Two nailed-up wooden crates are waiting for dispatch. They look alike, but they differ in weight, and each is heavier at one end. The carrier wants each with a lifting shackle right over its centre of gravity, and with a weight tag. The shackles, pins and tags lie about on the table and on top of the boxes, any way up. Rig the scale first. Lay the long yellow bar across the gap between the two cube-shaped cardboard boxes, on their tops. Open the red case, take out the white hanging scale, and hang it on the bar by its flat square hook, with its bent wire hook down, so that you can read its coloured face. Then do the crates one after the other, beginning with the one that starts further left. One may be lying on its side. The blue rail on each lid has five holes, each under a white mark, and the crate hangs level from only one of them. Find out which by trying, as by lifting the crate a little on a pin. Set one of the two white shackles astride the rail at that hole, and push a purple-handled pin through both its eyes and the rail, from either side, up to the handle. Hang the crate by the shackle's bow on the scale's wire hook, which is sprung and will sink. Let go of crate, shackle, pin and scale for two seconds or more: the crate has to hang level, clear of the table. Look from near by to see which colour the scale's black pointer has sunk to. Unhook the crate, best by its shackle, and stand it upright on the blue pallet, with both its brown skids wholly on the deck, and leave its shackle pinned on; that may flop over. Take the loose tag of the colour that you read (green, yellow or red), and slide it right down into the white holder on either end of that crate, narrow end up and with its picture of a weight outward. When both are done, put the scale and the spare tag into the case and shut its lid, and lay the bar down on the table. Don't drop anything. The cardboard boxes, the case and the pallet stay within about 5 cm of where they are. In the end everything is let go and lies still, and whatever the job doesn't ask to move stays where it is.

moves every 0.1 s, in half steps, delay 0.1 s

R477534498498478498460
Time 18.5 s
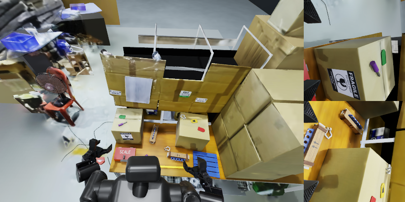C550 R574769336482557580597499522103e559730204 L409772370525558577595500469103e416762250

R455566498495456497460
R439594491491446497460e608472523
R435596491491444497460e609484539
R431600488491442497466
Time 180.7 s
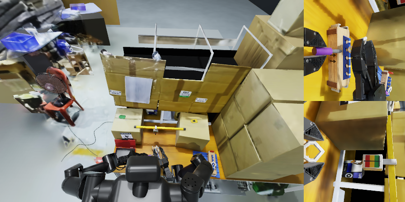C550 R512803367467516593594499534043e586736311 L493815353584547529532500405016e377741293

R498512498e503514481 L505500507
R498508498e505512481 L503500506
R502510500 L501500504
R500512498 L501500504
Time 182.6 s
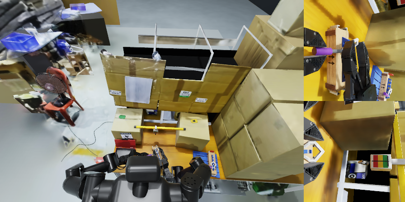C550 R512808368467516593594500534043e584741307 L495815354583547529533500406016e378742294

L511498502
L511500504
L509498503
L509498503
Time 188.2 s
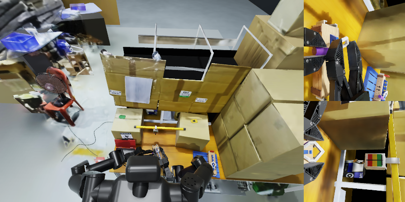C550 R513804368467516593594500534043e586738308 L505811359583547529533500406017e384746299

L502500502500500500510
L498504500
R504500501 L498504500
L498504500
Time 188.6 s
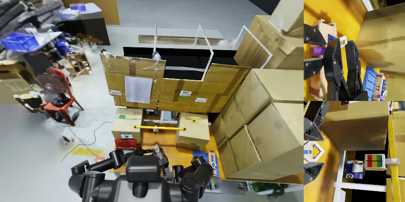C550 R512804368466516593594501534043e586738308 L506811359583547529533500406027e384745299

L498504500
R504500501 L472500491
R504500501 L444496482
R504502501 L425490481498488502500
R504500501 L422488484497478505500
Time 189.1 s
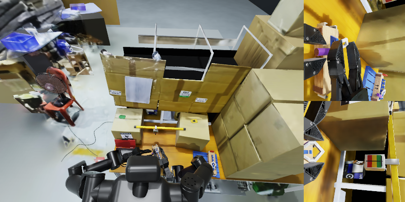C550 R512804368466516593594500534043e586738309 L500808358583546531534501406027e380742296

R504500501 L427484479497476505500
R501486516506506501490 L427484479497476505500
R499470529513508502490 L425482479494476503500
R494460536517510503490e496512491 L425482481495478505500
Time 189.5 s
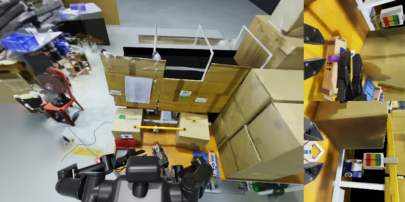C550 R513803368468515593594500533043e586738309 L488804356577547543548501412027e371735290

R498476523511506502490e503510485 L451494487497488505500e475470472
R504484522509512503490 L453492486496486503500e477468472
R503480526511518502490 L438488483496480503500
R494472534513520504490 L425482479497478505500
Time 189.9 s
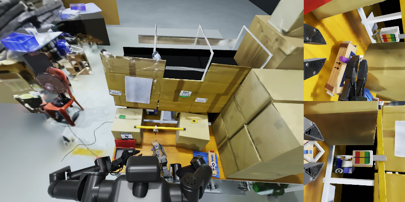C550 R512797374475505597597499525043e584741307 L476798355570548553561500421027e365726285

R494482521509510503490e492520481 L450494483497488505500
R497484519506512501490e497524472 L452494482497488505500
R510484521506522501490 L439484487496480503500
R500476522509522503490 L432484482495478505500
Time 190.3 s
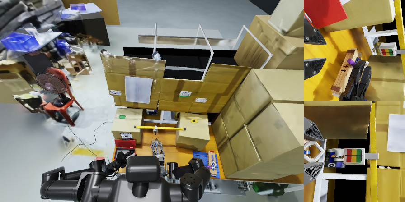C550 R511794378482499598598498518043e582744305 L467794353563549560569500427027e360718283

R495482515507512503490 L452494482495486505500
R500488512506510501490e493522473 L463496484496490503500
R504488513506512501490e494526465 L461494489498488502500
R508492511502514502490 L461498487496490503500
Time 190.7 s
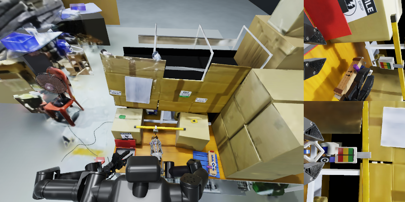C550 R510789382493493600600499507043e578748304 L457790351554550567578500437027e357708282

R504492509502510502490 L469500487496492503500
R499492508502508502490e492516477 L474500491497492505500
R501494508502506500490e495520470 L480500491496494503500
R507498503500506502490 L482502493
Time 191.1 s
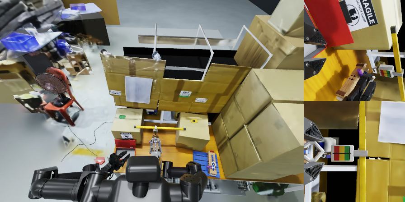C550 R510787384499491600600499501043e576751300 L452788350550552570581500442027e357703282

R505496503500506502490 L482504493498496502500
R503496504 L484504493
R501496504502504500490e493514475 L486502492498496502500
R501494506e492518469 L484502493
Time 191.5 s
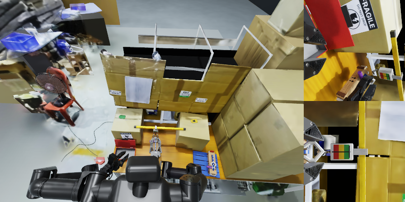C550 R510787385502491600600499498043e575752297 L449787350547552571583500444027e356701282

R506500501 L488504492
R504500501 L493506495
L495506495
L497506494
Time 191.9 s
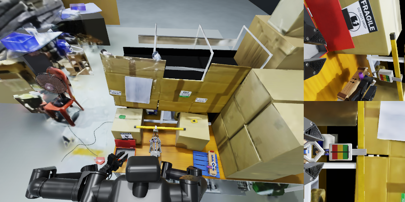C550 R510786385503491599600499497043e575754294 L448787350547552572584500445027e356699282

L495506495
L495506497
L495508497
L497508496
L497506496
L495506497
L495508495
L495508497
L495508497
L495508495
L495508497
L495508497
L495508495
L495508495
L495508497
L495508497
L495508497
L495508497
L495508497
L495506497
L497504496
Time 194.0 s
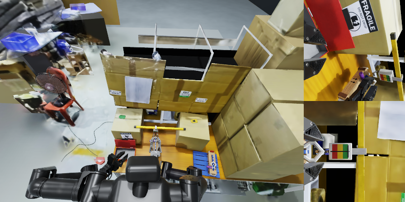C550 R510786385504490599600499496043e574754294 L448787350547552571584500445027e356699282

L498502498
L498502498
R502502510504502501490
R502504522507502503490
R501506528
R503502530e484510493
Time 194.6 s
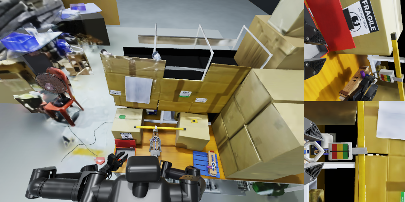C550 R510787388504488599600500496043e572755294 L448787349546552571584501445027e356699282

R504498532e488508490
R507502529
R504510524
R502512522
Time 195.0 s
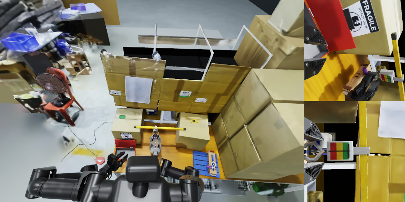C550 R511788393504488599600501496043e569757294 L448787349546553571584501445027e356699282

R503516518
R502514514
R502512510
R501510506
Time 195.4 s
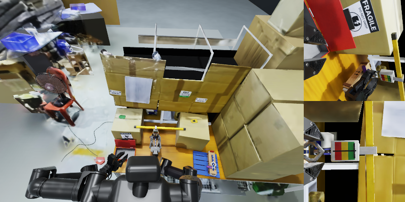C550 R511790396504488599600500496043e566758295 L448787349546553571584501445027e356699282

R503510504
R502512502
R502514500
R502514500
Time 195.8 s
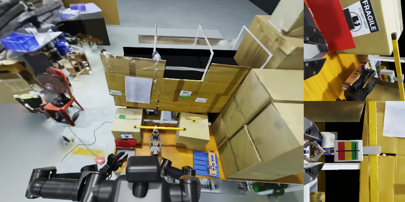C550 R511792397504487599600501496043e564758295 L448787349546553571584501445027e356699282

R502510500
R502506500
hold
hold
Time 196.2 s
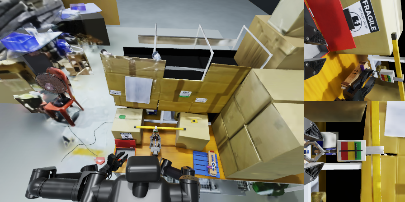C550 R511793397504487599600501496043e562759295 L448787349546553571584501445027e356699282

hold
R500502500500500500529
R500502500500500500529
R500502500500500500526
R500502500500500498512
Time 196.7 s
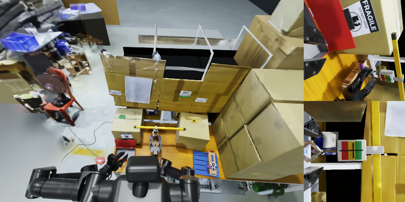C550 R511794397504487599600501496064e562759295 L448787349546553571584501445027e356699282

hold
hold
hold
hold
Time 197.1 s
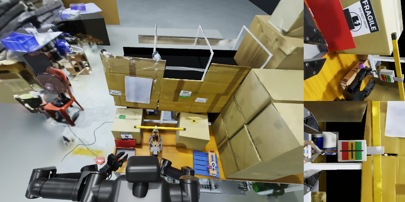C550 R511794397504487599600500496070e562759295 L448787349546553571584501445027e356699282

hold
hold
R501500492484500501500
R499500484468500502500
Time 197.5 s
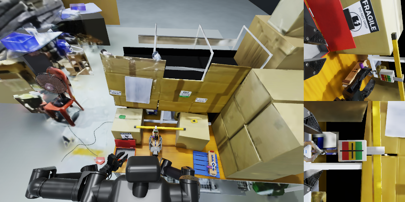C550 R511794397505490599600500495070e564758295 L448787349546553571584501445027e356699282

R496492480464498504500
R494490481466498504500
R497490482468500502500
R495490485474498503500
